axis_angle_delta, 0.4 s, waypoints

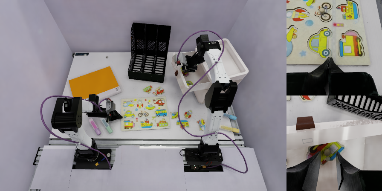R 464 -226 184, 19 55 -81, 96 9 28, 28. L 225 163 24, 6 -96 -29, -99 -9 10, 0. Camera -169 9 957, 51 2 -86, 0 -100 -2

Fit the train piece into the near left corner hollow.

right position: -0.3 0.0 -0.2; rotation: -0.49 -0.87 -0.09 1.0; gripper: 2.7
left position: -0.4 0.4 -1.0; rotation: 0.88 0.47 0.10 4.0
